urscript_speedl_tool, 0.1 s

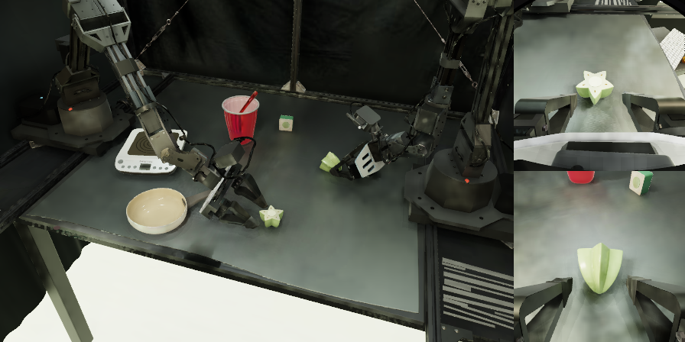R 204 593 813, -63 57 52, 65 1 76, 54. L 4 589 636, 83 48 -27, -30 -1 -95, 54. Camera 617, 0 60 80, 100 0 0

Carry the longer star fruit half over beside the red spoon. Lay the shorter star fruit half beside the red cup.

speedl(in_tool([0.018, 0.004, 0.036, -0.01, 0.28, 0.04]), a=5) # right
rq_move(0) # right
speedl(in_tool([0.005, 0.005, -0.003, 0.00, 0.00, 0.00]), a=5) # left
rq_move(0) # left
